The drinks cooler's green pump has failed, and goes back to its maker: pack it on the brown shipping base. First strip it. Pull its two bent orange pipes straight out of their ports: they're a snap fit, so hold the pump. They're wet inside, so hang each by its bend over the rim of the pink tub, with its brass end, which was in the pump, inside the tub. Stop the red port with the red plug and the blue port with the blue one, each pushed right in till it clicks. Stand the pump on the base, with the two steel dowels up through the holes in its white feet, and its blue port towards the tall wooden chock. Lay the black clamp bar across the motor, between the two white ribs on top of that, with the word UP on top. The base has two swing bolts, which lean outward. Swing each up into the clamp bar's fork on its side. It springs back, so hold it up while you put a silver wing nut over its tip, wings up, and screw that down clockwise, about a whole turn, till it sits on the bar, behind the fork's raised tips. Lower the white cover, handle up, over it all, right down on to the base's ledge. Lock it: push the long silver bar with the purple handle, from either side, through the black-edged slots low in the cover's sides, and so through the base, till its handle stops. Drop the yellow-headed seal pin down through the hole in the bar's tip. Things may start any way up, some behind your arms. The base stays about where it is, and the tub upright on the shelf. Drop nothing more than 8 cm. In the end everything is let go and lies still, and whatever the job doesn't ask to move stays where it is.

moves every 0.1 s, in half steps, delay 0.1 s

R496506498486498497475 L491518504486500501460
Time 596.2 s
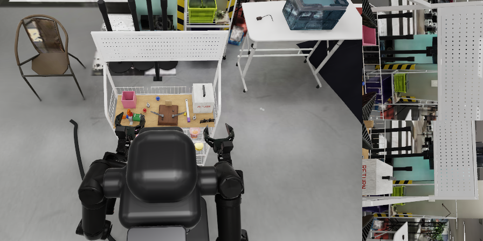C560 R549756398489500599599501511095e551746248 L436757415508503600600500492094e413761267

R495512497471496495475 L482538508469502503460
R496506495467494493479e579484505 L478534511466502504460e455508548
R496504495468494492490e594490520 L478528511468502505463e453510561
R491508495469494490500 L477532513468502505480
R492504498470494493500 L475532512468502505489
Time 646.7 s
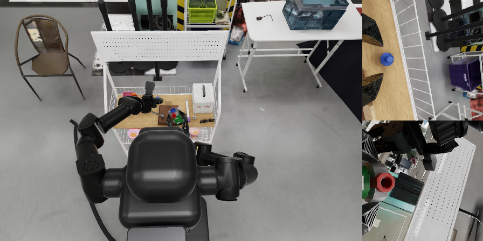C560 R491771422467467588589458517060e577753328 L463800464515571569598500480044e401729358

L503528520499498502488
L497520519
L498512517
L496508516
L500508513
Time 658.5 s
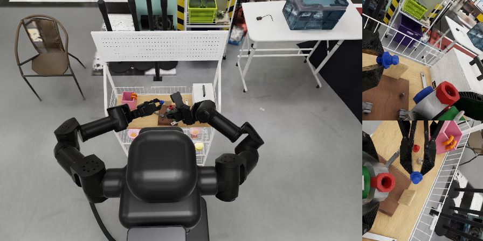C560 R487781429462574556584501555060e578735350 L472787446556549567533561428011e379722347

R499496515479500500490 L501496498525526513490
R504494514 L504492500526528512490
L504492500526526512490
L504494500525526513490
L511490501526526512490
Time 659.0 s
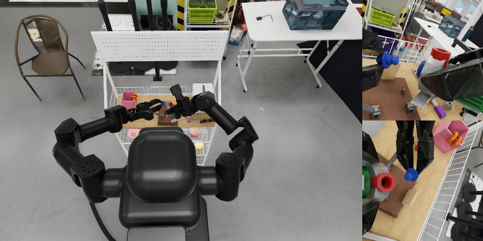C560 R487781431463580547584507554060e572733356 L474786445567540562508579439011e379722347

L511488506526526512490
L512488502526526512490
L512486502524526511490
L506492501514516508490
L502494501505504503490
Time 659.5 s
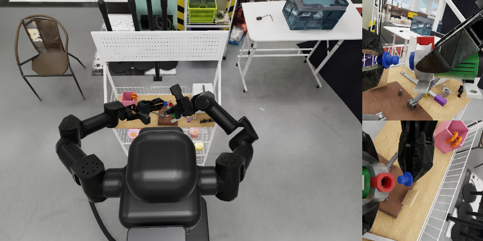C560 R486781431463580547584507554060e572733356 L477783444577535553488590458011e381720350

L507494492
L508494489
L508494489502502501490
L508496489
L503496495
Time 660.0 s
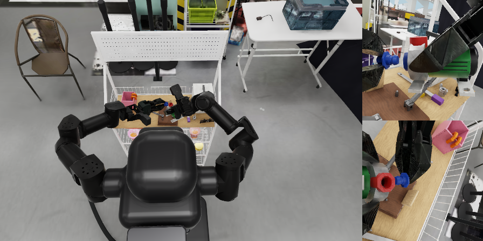C560 R486781431463580547584508554060e572733356 L479782442578535552487591460011e381720350

hold
hold
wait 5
L510502494500510496490
L520504488498518492490
L514504492498510495490
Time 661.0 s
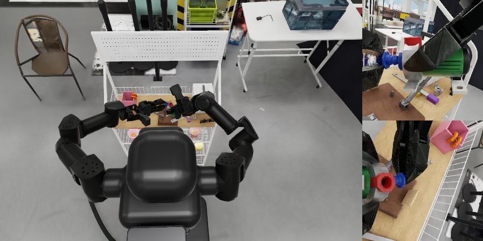C560 R486781431463580547584508554060e572733356 L481781440581533548486591461011e382720351

L507500492
L509496487
L511498483
L509498487
L509498487
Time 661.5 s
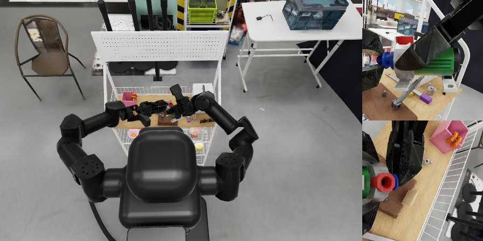C560 R486781431463580547584507554060e572733356 L483781438583532546487591461011e382720351

L510496485
L513496484
L513496484
L512498486
L513498489
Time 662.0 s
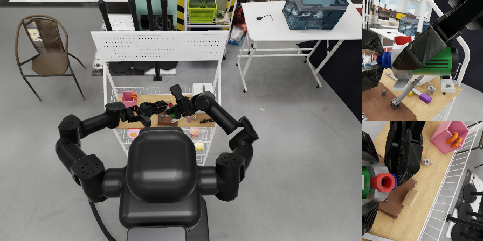C560 R486781430462580546584508554060e572733356 L483781438582533547486591461011e381720350

L513498489
L513498489
L513498489
L513498489
L510498490
L504500497
L504500497
L502500496
L502500496
L504500497
L504500497
L504500497
L504500497
L504500497
hold
L502500496500500500518
L502500496500500500518
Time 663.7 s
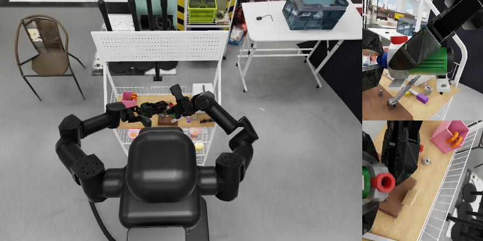C560 R487781431463580547584507554060e572733356 L485781436583532546487591461012e381720350

L501500498500500500515
L500498500500500500506
hold
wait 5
L474490486
L448482474
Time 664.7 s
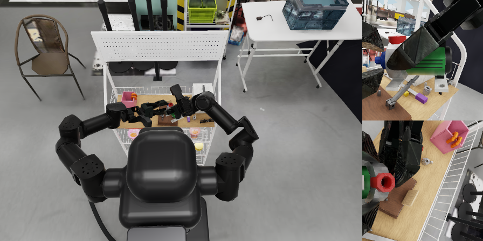C560 R486780430462580546584508554060e572733356 L484780435583532546487591461027e380720350

R507502504 L445486479490488497500
L445498497484476496500
L460504503481472492500
L467508510479470493500
L475508509479470493500
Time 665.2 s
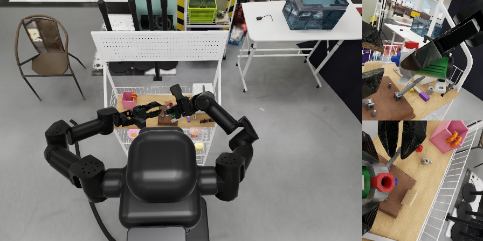C560 R486781431463580547584507554060e572733356 L474778432577534554498586448028e371717342

L474506511481468494500
L474508511481468494500
L474506511481470492500
L473508512481468494500
L471510511479468493500
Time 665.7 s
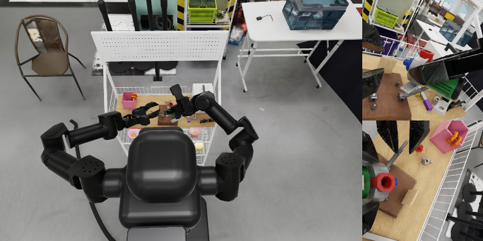C560 R487781431463580547584507554060e572733356 L469780433564540566520573435028e369718338

L474506511480470491500e501514494
L473508512481470494500e505516496
L474508511481468494500
L475506512481468494500
L474508511481470494500
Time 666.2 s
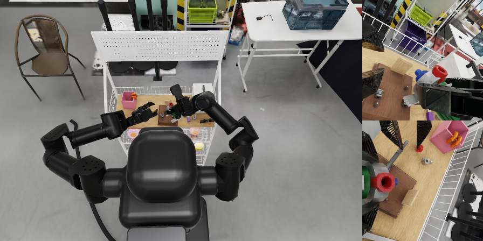C560 R487781431463580547584507554060e572733356 L464781435548550572544557431028e370720338

L473506512481470494500
R496504511507514499490 L471508511479470493500
R493510521513526500490 L473506512479470493500
R482516515512528502490 L469508515480468496500
R485516515513530500490 L470508513481468494500
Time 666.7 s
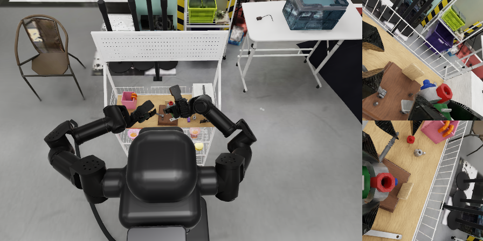C560 R487781435470577556590504543060e570737354 L460783436534561572566539436028e374722342

R484516516513530500490 L468508512481468494500
R483518514513528500490 L466510511478468495500
R485518515513530500490 L471510511479470493500
R487520516512530502490 L468510512481468494500e527520513
R485524515512530502490 L467514510478468495500e529520514
